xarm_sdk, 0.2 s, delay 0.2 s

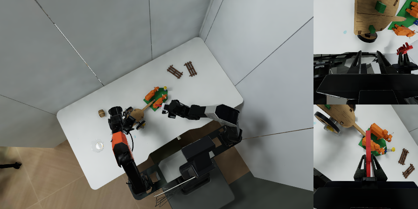R 343 -34 141, 55 35 -76, 73 -64 24, 11. L 329 190 139, -14 -42 -90, 51 -81 30, 40. Camera 119 148 1462, 20 -10 -98, -46 -89 0
right.set_servo_cartesian([342.7, -34.4, 141.3, 162.1, -37.3, 60.0])
right.set_gripper_position(102)
left.set_servo_cartesian([329.3, 190.4, 138.6, 161.5, 19.2, 26.0])
left.set_gripper_position(357)

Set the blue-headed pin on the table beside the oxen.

right.set_servo_cartesian([394.6, -42.6, 146.8, 171.5, -35.5, 39.2])
right.set_gripper_position(0)
left.set_servo_cartesian([342.4, 216.7, 138.7, 169.4, 19.0, 44.1])
left.set_gripper_position(313)
